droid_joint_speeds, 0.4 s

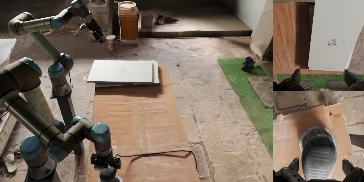R joints 52 -98 122 -114 -90 -112, 398 -487 168, 0 1 -100, -97 26 0, 87. L joints 73 -126 111 -103 -81 -14, 376 416 423, 47 2 -88, 1 100 3, 88. Camera 495 -1094 1212, 7 75 -65, 100 -9 0

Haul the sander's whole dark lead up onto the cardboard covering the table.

[0.00, -0.05, -0.10, 0.15, 0.00, 0.00, 0.00, 0.00, 0.00, 0.00, 0.00, 0.00, 0.00, 0.00]
